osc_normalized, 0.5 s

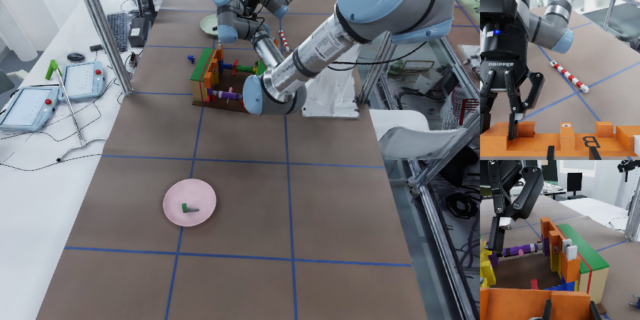R 450 -293 201, 45 77 -46, 86 -51 -1, 41. L 384 -196 255, -35 -57 -74, -86 51 2, 40. Camera 377 1112 1026, 3 -58 -82, -100 -4 0

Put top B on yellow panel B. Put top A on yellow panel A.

[0.000, 0.000, 0.000, 0.000, 0.000, 0.000, 1.00, -0.050, -0.082, -0.117, 0.000, 0.000, 0.000, 0.08]
